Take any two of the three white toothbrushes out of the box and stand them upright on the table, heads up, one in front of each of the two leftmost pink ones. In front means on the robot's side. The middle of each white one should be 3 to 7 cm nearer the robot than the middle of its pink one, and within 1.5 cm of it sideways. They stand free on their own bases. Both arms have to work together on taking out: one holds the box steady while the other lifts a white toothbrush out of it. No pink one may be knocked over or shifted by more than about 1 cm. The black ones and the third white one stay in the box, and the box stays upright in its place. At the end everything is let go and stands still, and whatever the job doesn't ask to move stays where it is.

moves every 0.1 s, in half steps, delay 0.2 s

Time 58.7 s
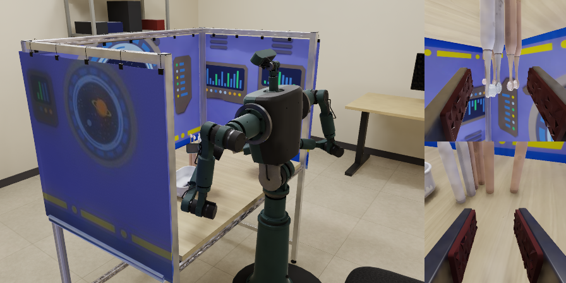C520 R530692734412539528530499595026e661685734 L485678702492542590400501491038e480690578

done
